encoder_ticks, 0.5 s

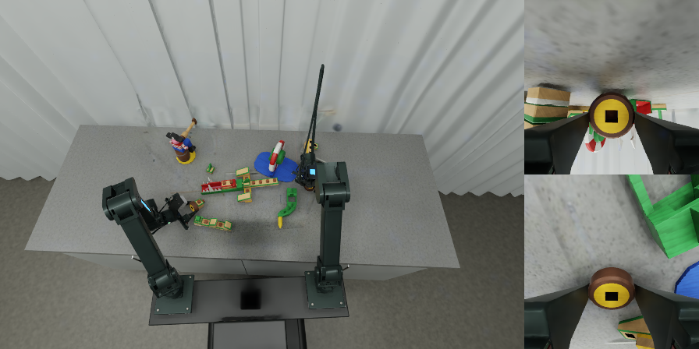R joints 1 131 74 -18 10 36, 427 -275 15, 20 -16 -97, 59 81 -1, 51. L joints 25 133 40 26 59 66, 333 254 33, 52 -68 -51, 80 60 0, 51. Camera -93 -45 1137, 46 -1 -89, -3 -100 -1
2055,3541,2892,1847,2159,2454,51,2327,3558,2505,2342,2715,2800,51

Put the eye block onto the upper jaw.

2034,3366,2773,1898,2022,2603,36,2275,3422,2528,2159,2716,2855,36
